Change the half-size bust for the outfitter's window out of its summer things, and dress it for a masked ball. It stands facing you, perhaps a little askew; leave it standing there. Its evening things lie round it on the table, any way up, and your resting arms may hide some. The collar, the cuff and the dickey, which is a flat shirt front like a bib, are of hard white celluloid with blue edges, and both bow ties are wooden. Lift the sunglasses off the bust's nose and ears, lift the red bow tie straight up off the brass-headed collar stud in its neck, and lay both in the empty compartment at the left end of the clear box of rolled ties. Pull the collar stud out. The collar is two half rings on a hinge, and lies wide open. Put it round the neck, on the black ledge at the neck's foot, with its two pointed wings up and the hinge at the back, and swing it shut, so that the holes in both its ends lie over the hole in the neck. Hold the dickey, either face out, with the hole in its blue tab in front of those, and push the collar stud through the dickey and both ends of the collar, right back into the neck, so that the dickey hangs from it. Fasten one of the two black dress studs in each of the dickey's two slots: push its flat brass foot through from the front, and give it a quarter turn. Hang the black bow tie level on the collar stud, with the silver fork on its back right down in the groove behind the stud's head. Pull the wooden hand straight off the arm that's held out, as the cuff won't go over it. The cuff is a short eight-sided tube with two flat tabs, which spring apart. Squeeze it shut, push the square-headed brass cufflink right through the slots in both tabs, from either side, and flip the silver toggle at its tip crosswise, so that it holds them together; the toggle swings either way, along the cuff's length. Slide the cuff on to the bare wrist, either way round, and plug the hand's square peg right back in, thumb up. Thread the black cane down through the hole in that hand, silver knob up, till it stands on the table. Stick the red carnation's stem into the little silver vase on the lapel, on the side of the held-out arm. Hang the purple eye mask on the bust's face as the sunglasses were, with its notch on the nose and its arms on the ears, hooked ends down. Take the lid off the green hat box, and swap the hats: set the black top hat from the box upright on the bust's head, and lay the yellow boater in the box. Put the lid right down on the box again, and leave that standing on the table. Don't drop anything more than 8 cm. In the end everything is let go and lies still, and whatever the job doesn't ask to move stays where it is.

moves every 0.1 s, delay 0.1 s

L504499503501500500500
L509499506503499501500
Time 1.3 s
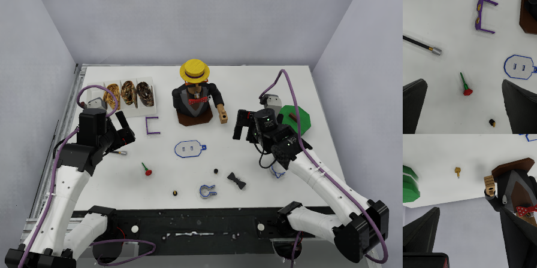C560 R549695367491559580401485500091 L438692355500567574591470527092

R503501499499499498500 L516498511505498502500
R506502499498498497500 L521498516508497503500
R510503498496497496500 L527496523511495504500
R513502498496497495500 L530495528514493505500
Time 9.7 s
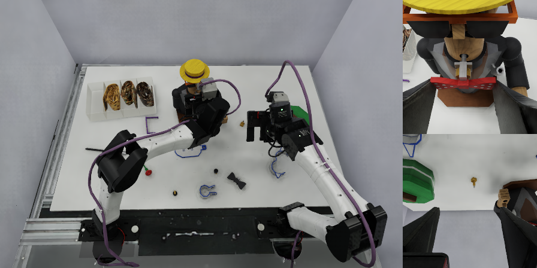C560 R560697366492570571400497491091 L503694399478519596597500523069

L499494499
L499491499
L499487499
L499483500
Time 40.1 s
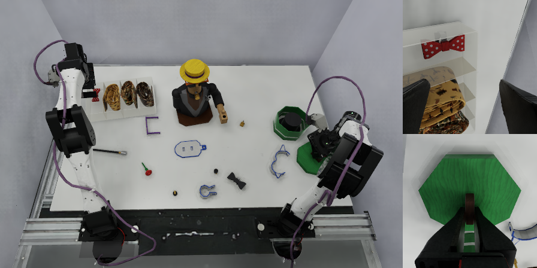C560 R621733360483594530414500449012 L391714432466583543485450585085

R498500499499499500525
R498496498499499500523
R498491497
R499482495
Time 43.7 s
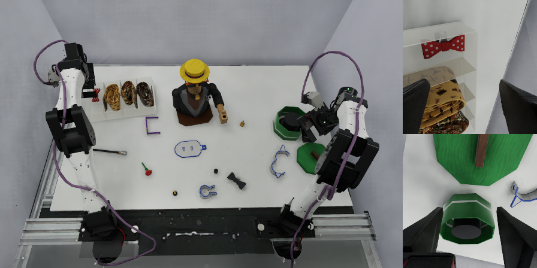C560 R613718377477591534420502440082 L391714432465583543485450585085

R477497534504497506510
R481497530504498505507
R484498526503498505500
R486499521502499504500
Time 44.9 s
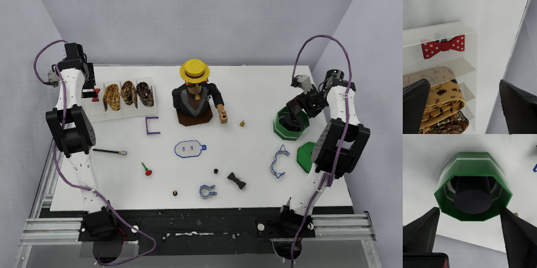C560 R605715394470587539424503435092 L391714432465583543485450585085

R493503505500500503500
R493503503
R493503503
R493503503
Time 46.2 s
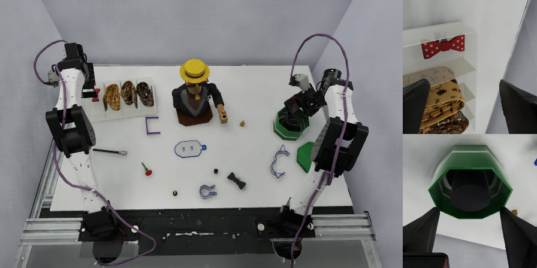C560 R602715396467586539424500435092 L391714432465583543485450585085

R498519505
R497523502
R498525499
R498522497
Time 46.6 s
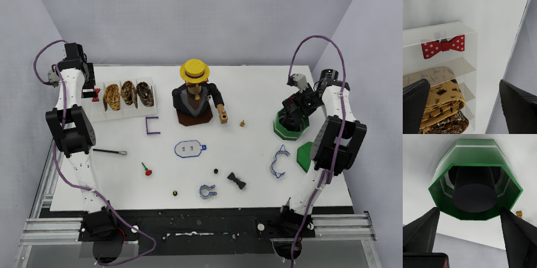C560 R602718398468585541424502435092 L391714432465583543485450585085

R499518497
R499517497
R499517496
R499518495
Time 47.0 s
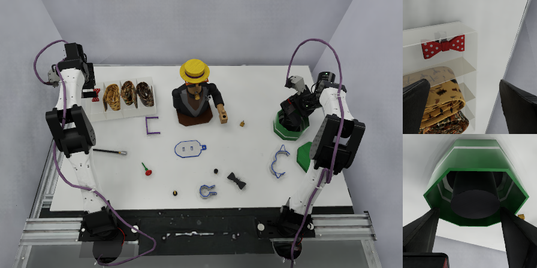C560 R601722399467585541424502435092 L391714432465583543485450585085

R499516494
R500513494
R500510493497500500500
R500509493497500500500
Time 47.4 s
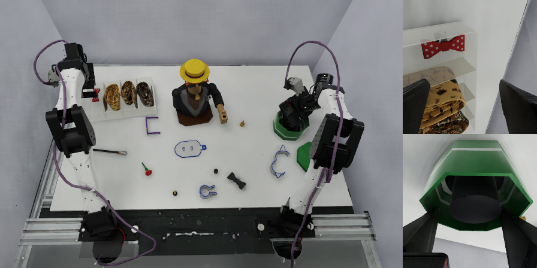C560 R601724400467585541424502435092 L391714432465583543485450585085

R500509492497500500500
R500509493497500500500
R500506495
R501502498499500499460
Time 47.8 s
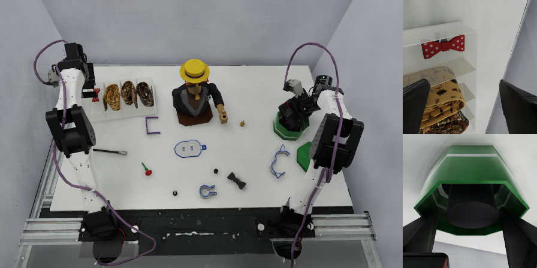C560 R600726398467586539424500435092 L391714432465583543485450585085

R502500499499500499460
R502500499500500499460
R502500499500500499460
R502500499500500499460
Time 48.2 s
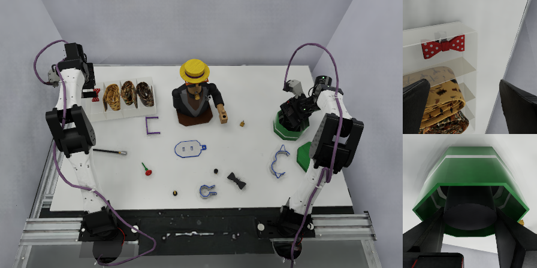C560 R600726398467586539424500435069 L391714432465583543485450585085

R501500499500500499460
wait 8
R501496498
R501493497499500499490
R501486497
R501480496498500500490
R500469496
R500459498
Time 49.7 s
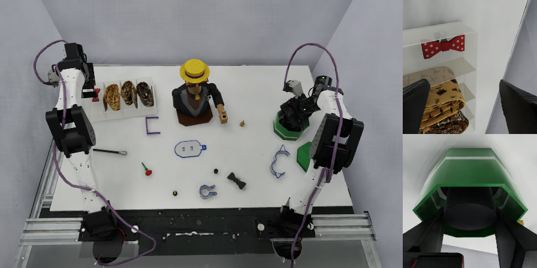C560 R600726397467587537424499435069 L391714432465583543485450585085

R499450503
R499446504503499500490
R498448504504499500490
R498451504504499500490
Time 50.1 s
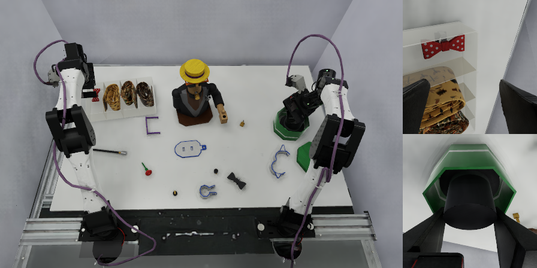C560 R601717397468588536424499435069 L391714432465583543485450585085

R498462501503499501490
R497471501503499501490
R497479500503499501490
R496482501503499501490
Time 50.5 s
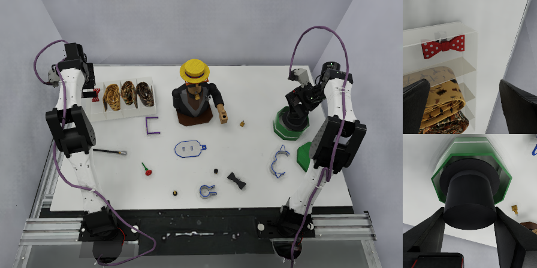C560 R601711397469588536424500435069 L391714432465583543485450585085

R497481503504499501490
R498481503504499501490
R498482504504499501490
R498485504504499501490
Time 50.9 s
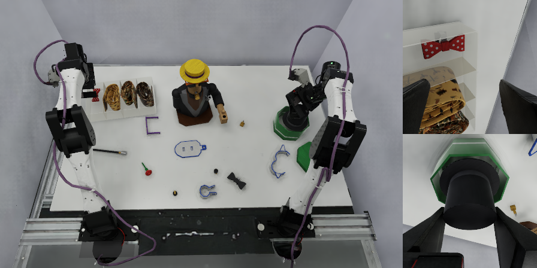C560 R601710397469588536424499436069 L391714432465583543485450585085

R497490502503499501490
R496494501
R497497501
R498500501
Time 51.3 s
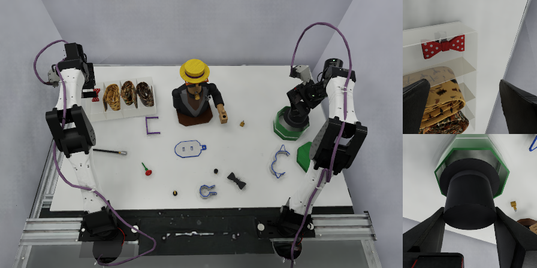C560 R601706397469587538424501435069 L391714432465583543485450585085

R498501501
hold
hold
hold
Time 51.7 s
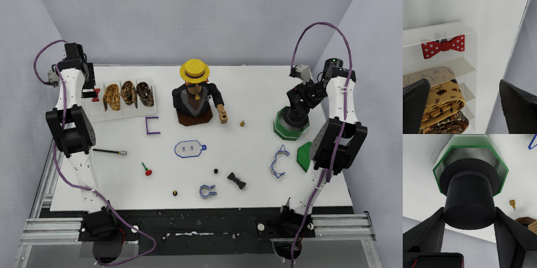C560 R601706398468587538424501435069 L391714432465583543485450585085

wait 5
R498499502
R495497503500501501490
R490492507499502501490
R486488510499503501490
R477484517499505501490
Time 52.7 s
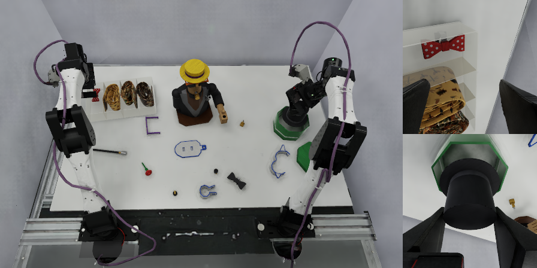C560 R599704399468586539425502434069 L391714432465583543485450585086

R471489520497507502490
R476499515495508502490
R477510518494509501490
R478519519493510500490
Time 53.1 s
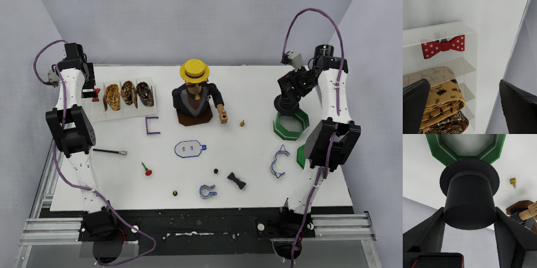C560 R589696405466583544425504434069 L391714432465583543485450585086

R482519522495510499490
R480523526496510498490
R478524529498510498490
R479524532499511498490
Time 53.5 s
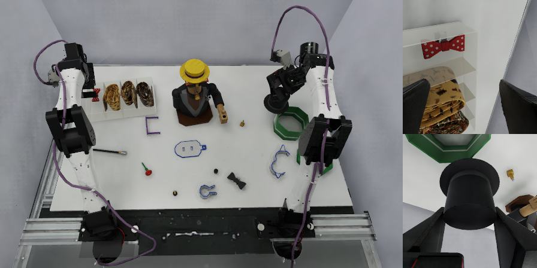C560 R580699410466584542422500438069 L391714432465583543485450585086

R479530533500510498490
R481535532500510497490
R484536531500510497490
R486541528500510497490
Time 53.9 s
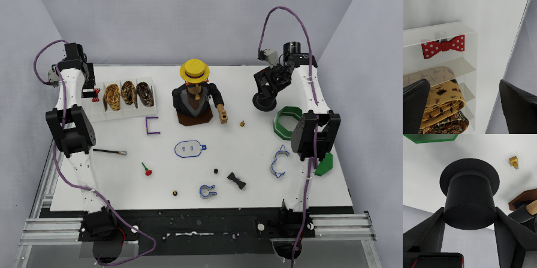C560 R571705416467584543420499440069 L391714431465583543485450585086

R489542525500509497490
R493539521500508497490
R496539517499508497490
R498538513498507497490
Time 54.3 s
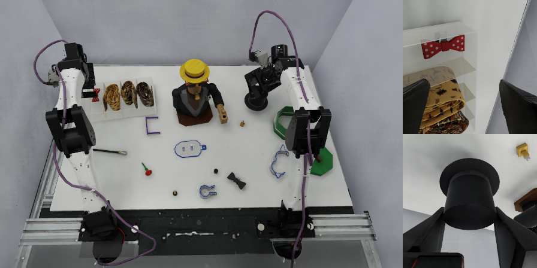C560 R565712422469584545418500443069 L391714431465583543485450585086

R500536511497507497490
R502534508497506497490
R505533506497505497490
R506530504497505497490
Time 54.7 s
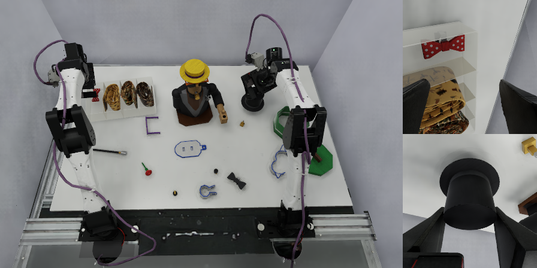C560 R563717424469584546417500445069 L391714431465583543485450585086

R507529503497504496490
R507530502497504496490
R507532501497504496490
R507533500496504497490
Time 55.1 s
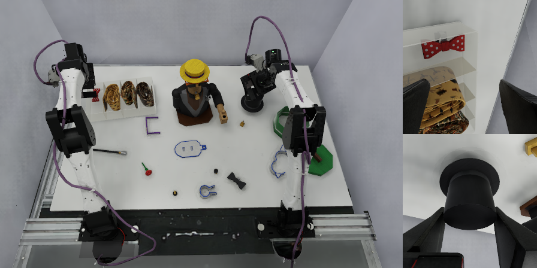C560 R563719424470584546417500445069 L391714431465583543485450585086

R506529501497504497490
R506523503498504497490
R506522503498504497490
R506521502497504497490
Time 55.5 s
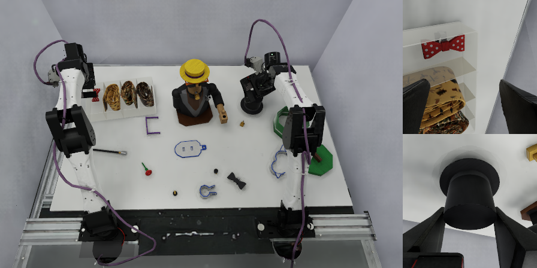C560 R563722424470584545417500445069 L391714431465583543485450585086

R506521501497504497490
R506521501497504497490
R506520500497504497490
R504514500497503498490
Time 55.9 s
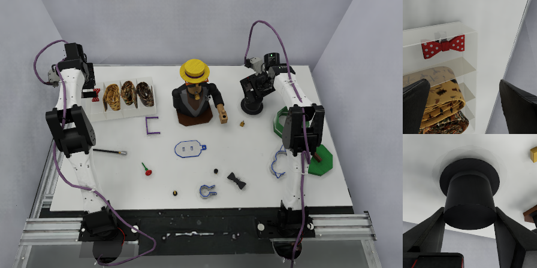C560 R563724425471585545416500446069 L391714431465583543485450585086

R503506500
hold
hold
R501500500500500499524
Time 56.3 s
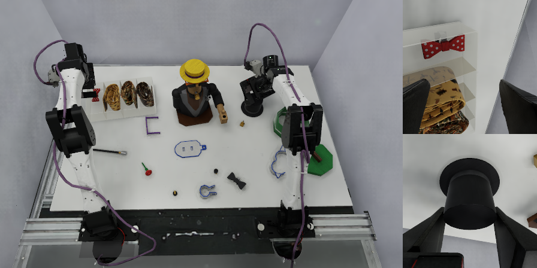C560 R564727424473586544415500448069 L391714431465583543485450585086

R501500500500500499524
R502496499500500499522
R501491497
R502482495
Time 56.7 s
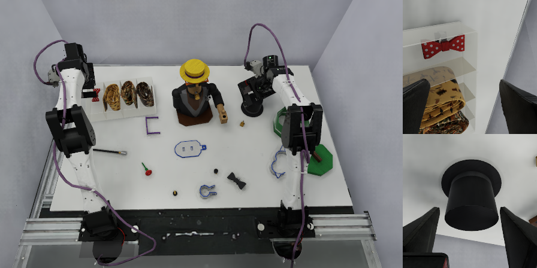C560 R565727424475586544414501448092 L391714431465583543485450585086

R504474493
R505464492
R504455493
R503458495503499501500
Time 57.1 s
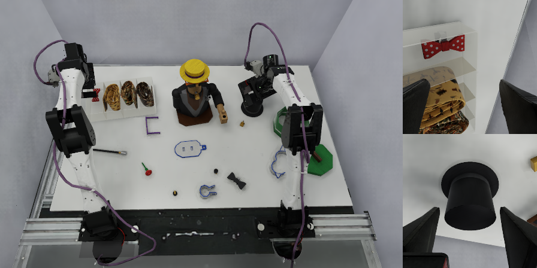C560 R565726423475587542414500448092 L391714431465583543485450585086

R503466494503499501500
R503473493
R503475494503499501500
R503474495503498501500
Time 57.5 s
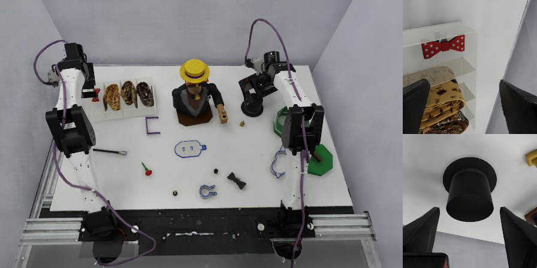C560 R565723423475587542414500448092 L391714431465583543485450585086

R503474496503499501500
R502476497503499501500
R501482499503498501500
R499491501502498501500
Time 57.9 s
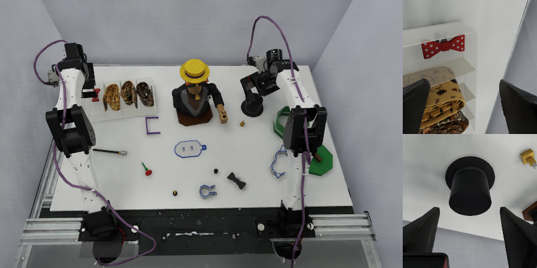C560 R566717422475587544414501449092 L391714431465583543485450585086

R498499501
R497503501
R498504501
R498504501
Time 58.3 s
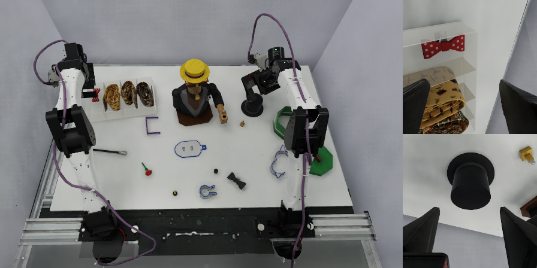C560 R566715422474586545415501448092 L391714431465583543485450585086

R499505501
R500505501
R500505501
R500505501
R500505501
R500505501
R496502499501500501500
R492500498
R486495494504500503500
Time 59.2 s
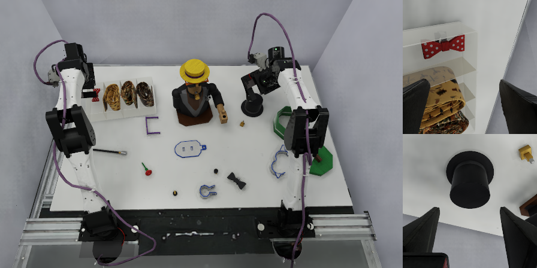C560 R565715422473585545415501447092 L391714431465583543485450585086

R481490488505500503500
R472478478508501506500
R462459475514501508500
R452444473518501510500
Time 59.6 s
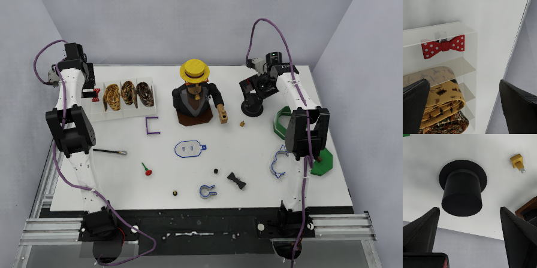C560 R562717417472585544415499447092 L391714431465583543485450585086

R446437474521501512500
R444439479521501513500
R445446481519502513500
R446450485518502513500
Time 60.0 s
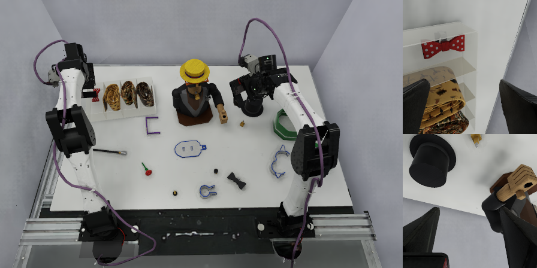C560 R547700408463573557417501444092 L391714431465583543485450585086

R447451488518503513500
R450450490518504513500
R452448492518505513500
R452446498519506513500
